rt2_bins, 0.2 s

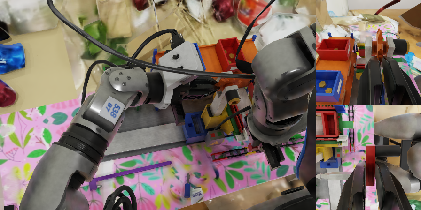R 150 -68 206, -3 -26 -96, -100 4 2, 10. L 267 -28 198, -4 -96 -28, -100 4 0, 5. Camera 20 194 715, 40 -21 -89, -28 -95 10

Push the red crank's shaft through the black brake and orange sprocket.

0 128 128 128 128 128 128 255 128 128 128 128 128 128 255
